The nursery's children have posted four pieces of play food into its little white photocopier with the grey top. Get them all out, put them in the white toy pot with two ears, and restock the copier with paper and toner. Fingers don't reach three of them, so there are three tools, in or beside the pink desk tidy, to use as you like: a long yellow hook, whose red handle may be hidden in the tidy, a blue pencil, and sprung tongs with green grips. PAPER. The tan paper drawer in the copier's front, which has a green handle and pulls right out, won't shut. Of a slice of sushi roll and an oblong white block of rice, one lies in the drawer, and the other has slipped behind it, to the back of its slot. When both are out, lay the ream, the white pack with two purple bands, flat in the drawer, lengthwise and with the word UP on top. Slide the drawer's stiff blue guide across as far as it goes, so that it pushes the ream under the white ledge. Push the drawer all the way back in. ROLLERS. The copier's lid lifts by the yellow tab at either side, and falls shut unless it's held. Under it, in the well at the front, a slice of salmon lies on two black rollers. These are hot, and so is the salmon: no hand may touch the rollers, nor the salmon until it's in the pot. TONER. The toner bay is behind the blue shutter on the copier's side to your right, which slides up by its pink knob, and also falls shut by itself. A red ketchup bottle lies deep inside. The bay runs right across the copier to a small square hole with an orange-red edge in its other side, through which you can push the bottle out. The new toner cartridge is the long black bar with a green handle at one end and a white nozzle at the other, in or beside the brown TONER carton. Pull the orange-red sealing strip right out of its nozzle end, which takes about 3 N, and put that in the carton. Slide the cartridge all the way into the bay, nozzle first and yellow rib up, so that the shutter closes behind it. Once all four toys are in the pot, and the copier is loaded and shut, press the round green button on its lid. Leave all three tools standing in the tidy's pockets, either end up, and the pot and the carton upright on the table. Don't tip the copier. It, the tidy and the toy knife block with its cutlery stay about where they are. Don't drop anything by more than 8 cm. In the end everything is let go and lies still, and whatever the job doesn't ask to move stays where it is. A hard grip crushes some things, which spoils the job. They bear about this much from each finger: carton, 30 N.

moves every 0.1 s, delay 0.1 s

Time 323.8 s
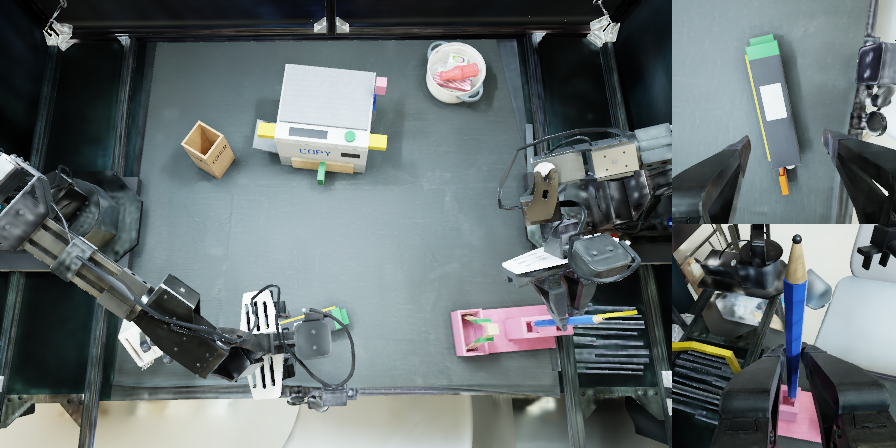C575 R578671256527542413404501471010 L479704255537592510516504401056

R502503499 L495513505498494500500
R502503499 L496511504499495500500
R501503499 L497509504499496500500
R502503499 L497509504
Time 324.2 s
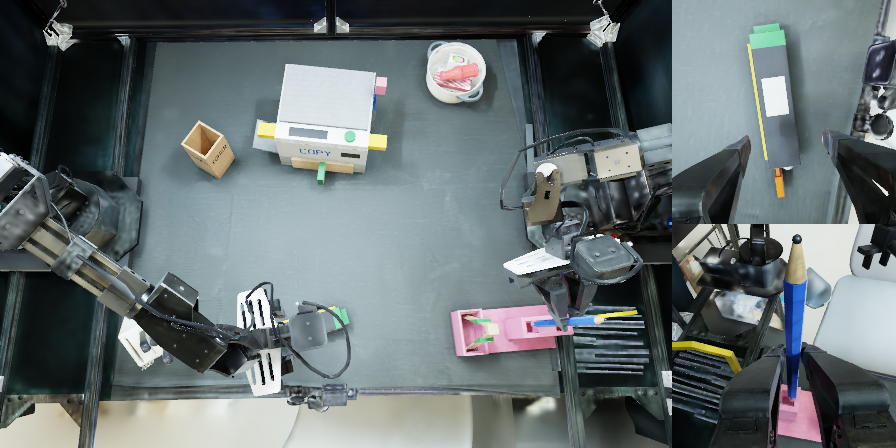C575 R578671256527542413404500471010 L477707255537592509523501403056

R501502499 L497508504500498500500
L498507504500497500500
L498507504
L498507504500498500500
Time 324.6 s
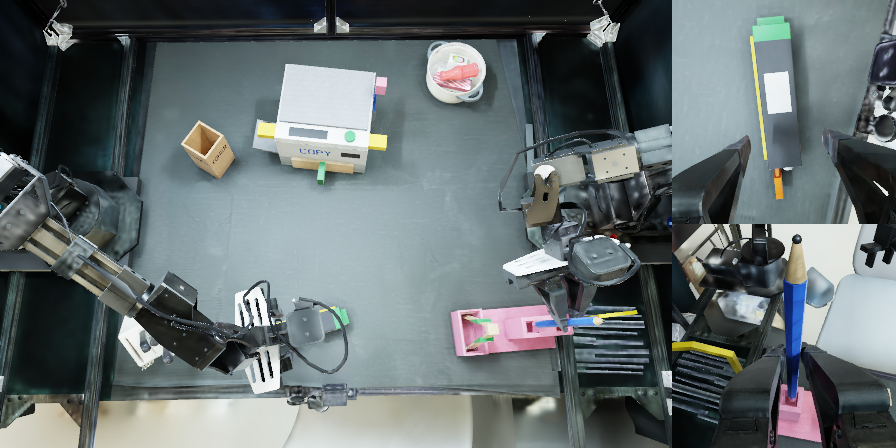C575 R579672255527542413404502471010 L476709256537592509526499403056

L498506504
L499504503
L500503503
L500502503
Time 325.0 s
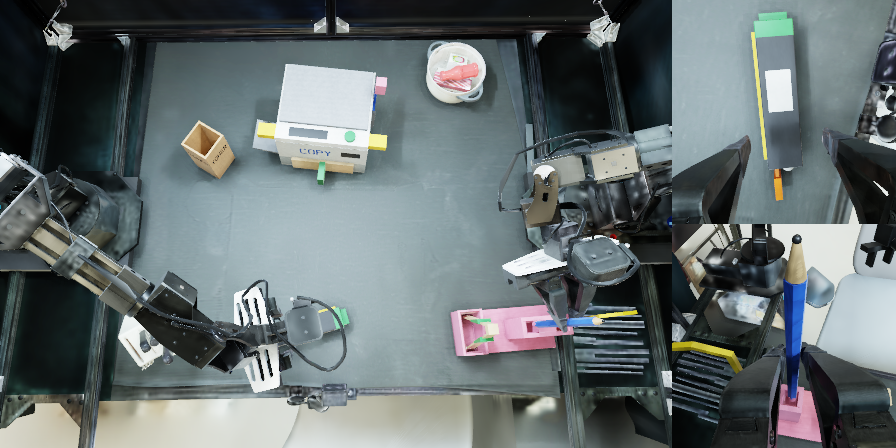C575 R579672255527542413404503471010 L476711256537592509527498404056

L500502504
L500503504
L500502502
L500501502
L500501502
L499502502
L500502501
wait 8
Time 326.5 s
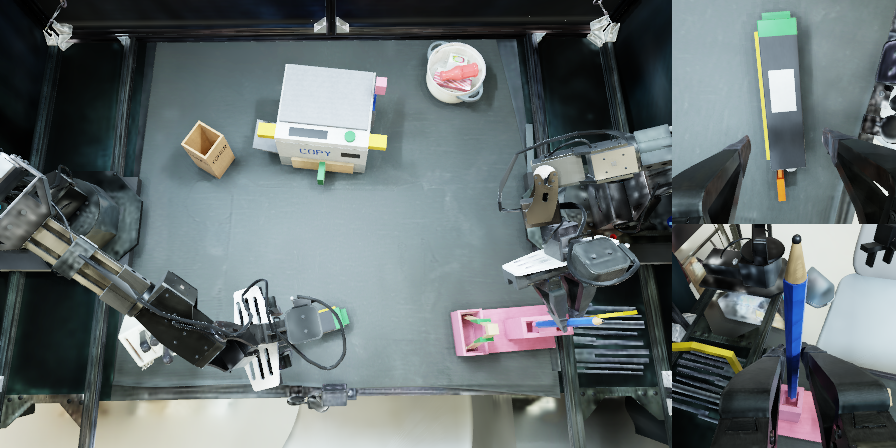C575 R579672255527542413404503471010 L476711256537592510527499404056

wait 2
R501504500 L501509501500499500500
R500509500 L503518503
R501512500 L502521503
R500512500 L500521503
R500510501 L499519502
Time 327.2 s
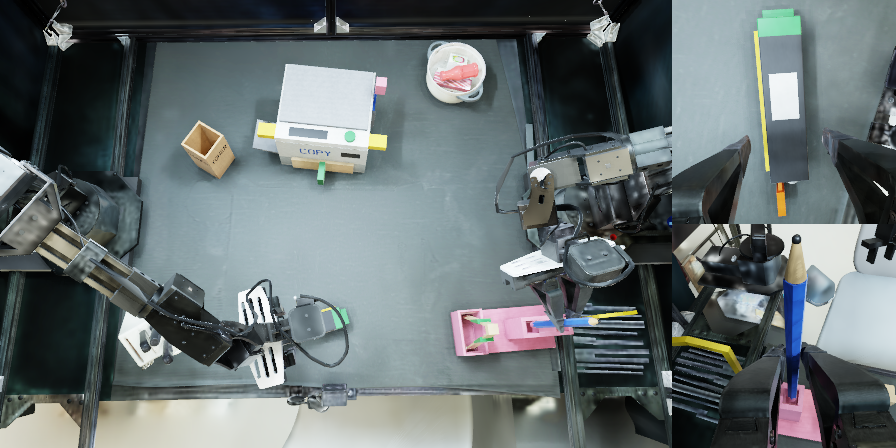C575 R579675255527542413404503471010 L477716257537592510528499404056

R501509500 L498517501
R501508500 L498515501
R501506500 L498512500
R501506500 L498511501
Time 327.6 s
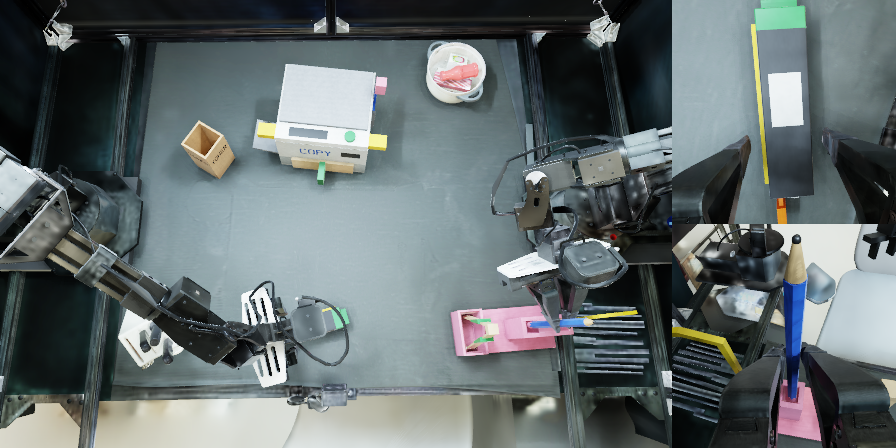C575 R579677255527542413404503471010 L477721257537592510528499404056

R501504500 L498507501
R501504500 L498506501
R501504500 L498507502
R502504500 L498507501
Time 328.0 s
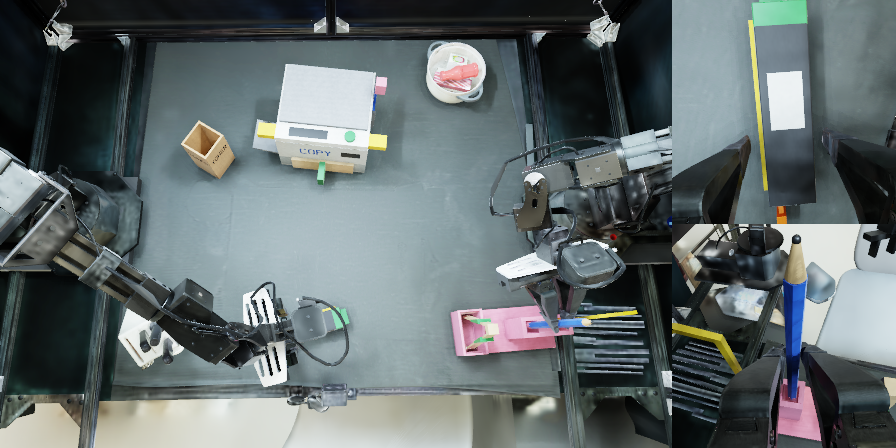C575 R578678255527542413404503472010 L477724257537592510528499404056

R501504501 L498508501
R502504500 L498507502
R501503500 L498505501
R502503500 L498503501
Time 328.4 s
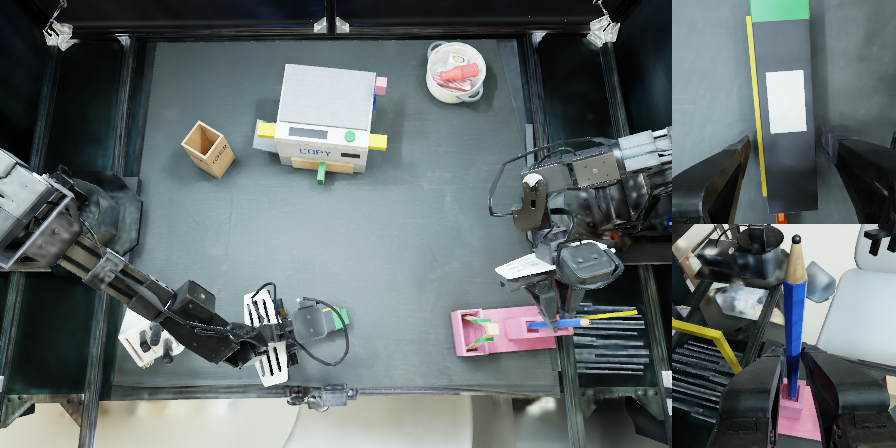C575 R578679255527542413404503471010 L477726257537592510528499404056

R502502500 L497502501
L498501501
L498502501
hold
hold
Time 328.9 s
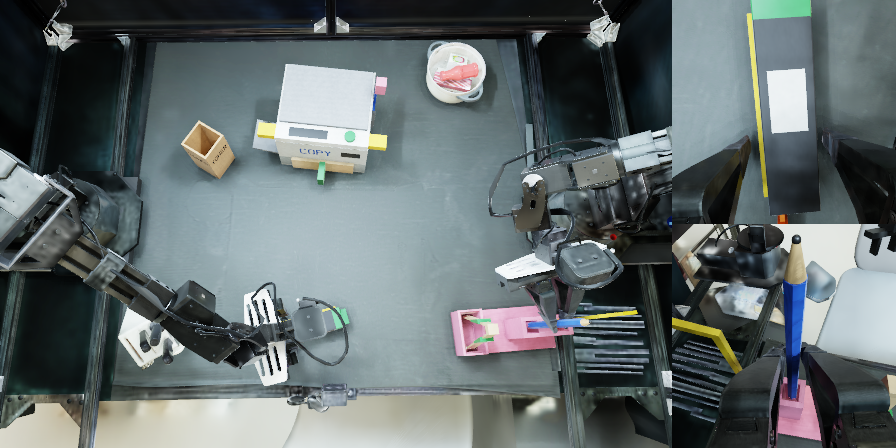C575 R579680255527542413404503471010 L477726257537592510528499404056

hold
hold
hold
R500505500 L500500500500499500463
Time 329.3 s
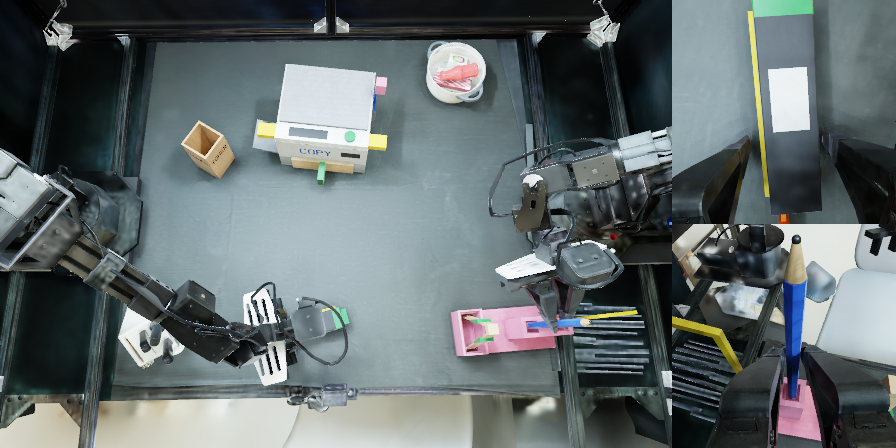C575 R579680255527542413404503471010 L477726257537592510528499404056

R500510500 L500499499500499499463
R500514500 L500499500500500500476
R500514500 L500499499500501500480
R501514500 L500500500501500500480
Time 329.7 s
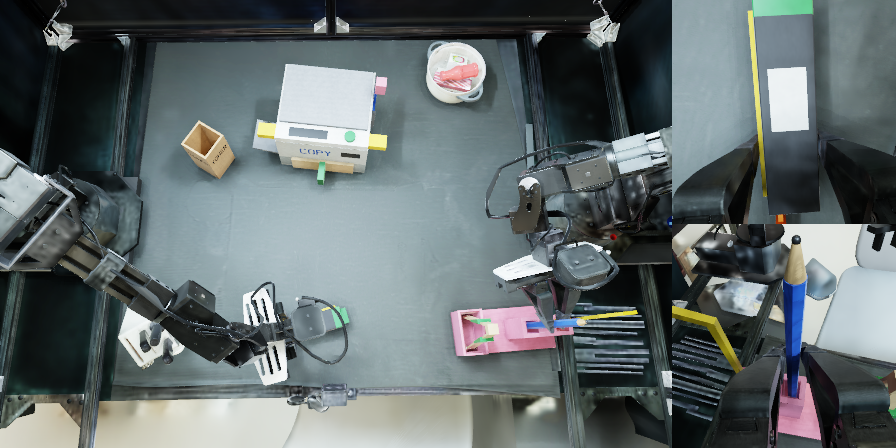C575 R579683255527542413404502471010 L477726257537592510529499404040

R500514500 L500499499500500500480
R500514500
R500515500
R501515500
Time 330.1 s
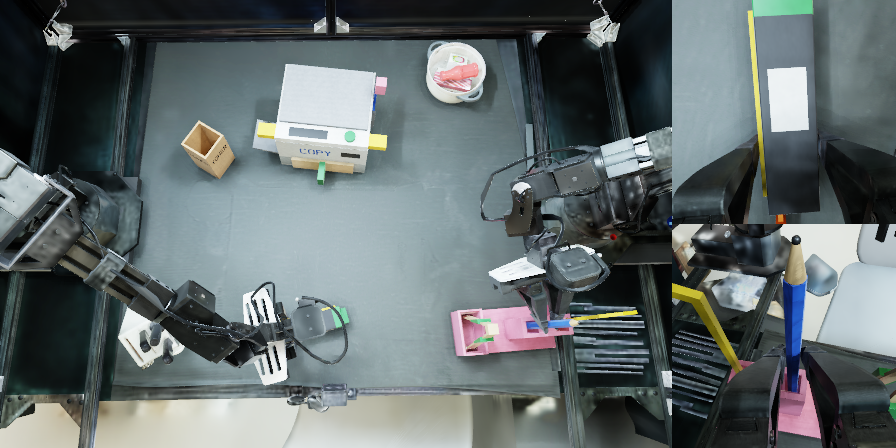C575 R579688255527542413404502471010 L477726257537592510529499404040

R501515500
R501514500
R501514500
R501514500 L500490498
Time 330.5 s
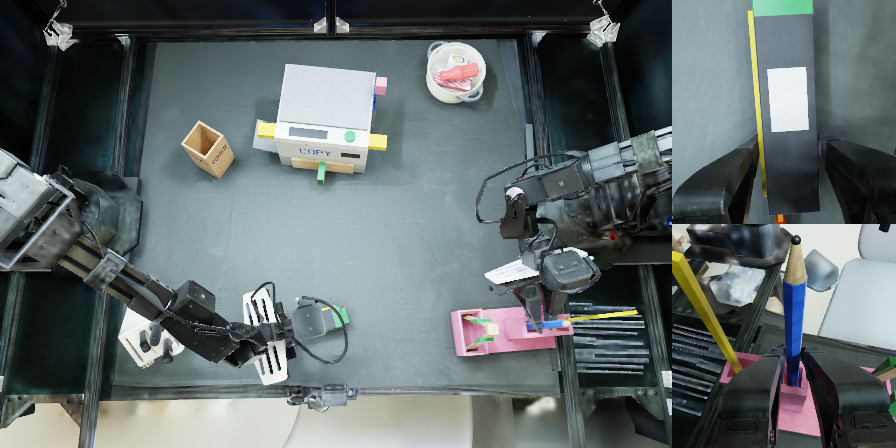C575 R579693255527542413404502471010 L477726257537592510529499404040

R501515500 L500480499
R501510500 L501471498
R501504500 L504464496498500498490
R501501500500499500515 L505463496498500497490
